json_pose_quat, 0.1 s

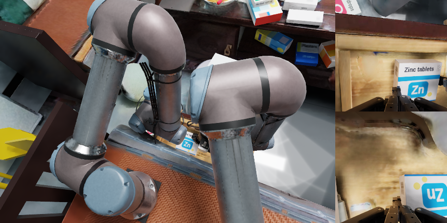R 303 139 145, -22 19 -96, 4 98 19, 0. L 307 273 193, -22 -24 -95, 5 -97 24, 1. Camera 66 -2 1217, 30 32 -90, 38 -91 -19
{"right": {"position": [0.303, 0.139, 0.145], "rotation": [0.110, -0.010, -0.989, -0.096], "gripper": 0.000}, "left": {"position": [0.307, 0.273, 0.193], "rotation": [0.121, 0.986, 0.013, -0.111], "gripper": 0.001}}

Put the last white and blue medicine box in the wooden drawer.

{"right": {"position": [0.302, 0.190, 0.144], "rotation": [0.111, -0.010, -0.989, -0.096]}, "left": {"position": [0.312, 0.291, 0.211], "rotation": [0.121, 0.987, 0.013, -0.109], "gripper": 0.000}}
